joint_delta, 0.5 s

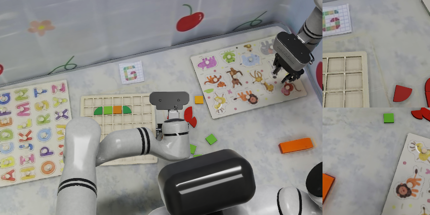R joints 52 68 -119 -34 -90 -92 59, 374 -380 132, -6 16 -98, 94 35 0, 30. L joints -81 -114 153 74 134 67 -266, 345 -52 31, 38 -12 -92, -28 -96 1, 24. Camera -47 97 1212, 36 -11 -93, -28 -96 0

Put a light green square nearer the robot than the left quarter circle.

R500500500500500500500499 L580635496595447478560496
